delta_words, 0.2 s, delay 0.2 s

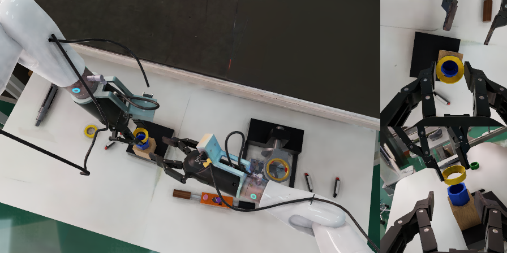R -81 767 227, -87 22 44, 49 32 81, 56. L -131 753 261, 30 95 -7, -16 -3 -99, 41. Camera 931, 0 94 35, 100 0 0

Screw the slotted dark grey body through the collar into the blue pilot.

R left 7 down 15 away 8 tipaway 8 ccw 4 tipright 8 open 1 L left 2 tipaway 0 close 41
